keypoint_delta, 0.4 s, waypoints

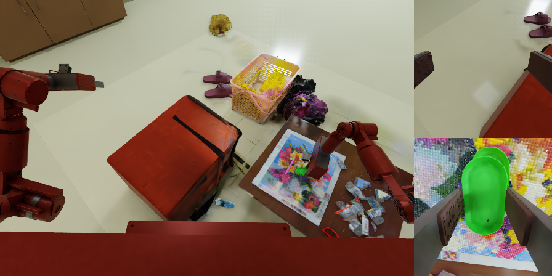R 439 805 395, 1 100 0, 46 0 89, 38. L -415 434 540, -1 66 75, 100 0 1, 94. Base. Camera 841, -1 81 59, 100 1 0

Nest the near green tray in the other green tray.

R500503505506500508493500490 L500500500500500500500500500 B500500500
